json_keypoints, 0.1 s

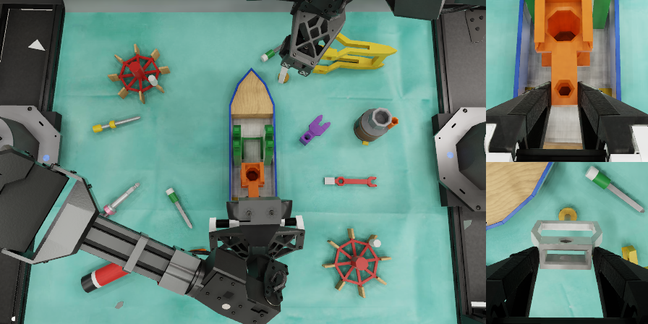R 176 -81 140, 7 23 -97, 94 -33 -1, 39. L -90 -12 65, 71 4 -71, 3 -100 -2, 18. Camera -133 2 687, 19 1 -98, 1 -100 -1
{"right": {"points": [167.1, -109.5, 256.5, 148.0, -71.6, 140.4, 204.0, -91.2, 139.9]}, "left": {"points": [-175.0, -16.8, 149.5, -89.7, -31.3, 64.3, -90.9, 6.4, 65.1]}}

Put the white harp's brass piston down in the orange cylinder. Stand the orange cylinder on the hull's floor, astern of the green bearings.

{"right": {"points": [167.1, -109.5, 256.4, 155.7, -74.3, 140.3, 196.4, -88.4, 140.0]}, "left": {"points": [-178.9, -15.3, 149.0, -94.0, -25.1, 64.0, -94.5, -2.1, 63.9]}}
